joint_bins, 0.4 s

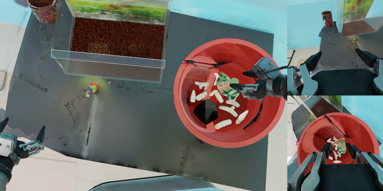R joints -95 -1 20 113 70 -17 -14, 344 -273 170, 32 45 -83, 62 -76 -18, 53. L joints 121 -49 -41 -114 -32 0 8, 286 319 123, 75 -24 -61, -31 -95 0, 100. Camera 135 6 1226, 18 -2 -98, -9 -100 0

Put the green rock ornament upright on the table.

132 157 132 115 108 114 119 137 128 128 128 128 128 128 128 255
